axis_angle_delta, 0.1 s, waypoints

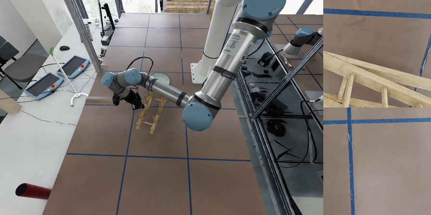R 422 -882 187, -6 -2 -100, -2 -100 3, 88. L 514 517 177, -47 -7 -88, 6 -100 5, 9. Camera 369 1106 1013, 2 -57 -82, -100 -3 0

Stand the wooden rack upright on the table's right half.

left position: 0.0 -0.4 -0.1; rotation: 0.22 -0.86 -0.46 0.4; gripper: 0.0
